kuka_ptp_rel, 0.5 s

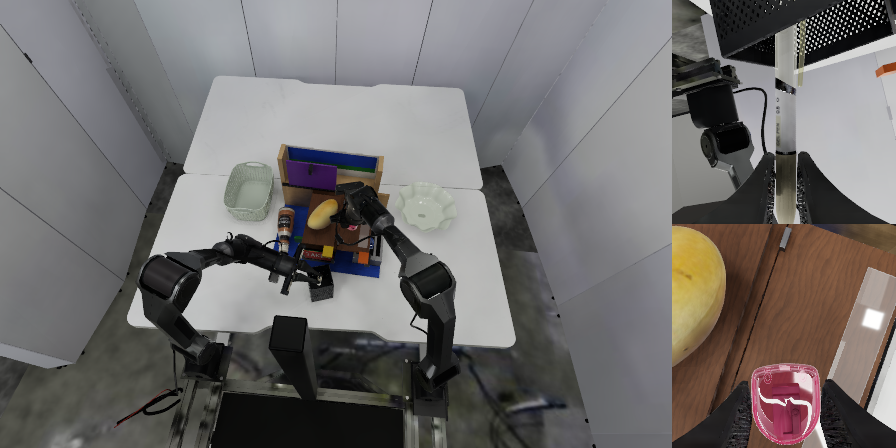R joints 34 114 -100 -7 63 19, 401 -64 179, 31 8 -95, 29 -96 1, 35. L joints -22 95 -42 -84 64 -30, 206 21 175, -13 -92 -37, 95 -22 22, 10. Camera -158 -44 1065, 52 3 -85, 9 -100 3

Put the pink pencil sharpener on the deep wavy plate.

R: PTP_REL {A1 0.27, A2 0.30, A3 -0.26, A4 -0.47, A5 0.28, A6 0.73}
R: GRIP(0.0)
L: PTP_REL {A1 0.90, A2 4.01, A3 0.24, A4 -1.31, A5 0.32, A6 4.77}
L: GRIP(0.0)
